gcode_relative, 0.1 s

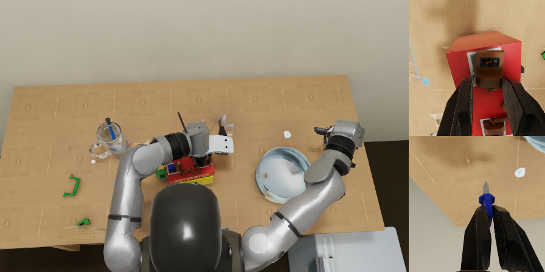R 311 -396 152, 34 -8 -94, 25 97 1, 6. L 273 -35 122, -6 -7 -100, -100 -2 6, 25. Camera -42 -15 1046, 39 -3 -92, -4 -100 1

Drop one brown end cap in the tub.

T1 G91 G1 X0.0 Y0.0 Z0.0 A0.0 B0.0 C0.0 S0.0
T2 G91 G1 X0.4 Y-3.3 Z0.8 A0.0 B0.0 C0.0 S0.0
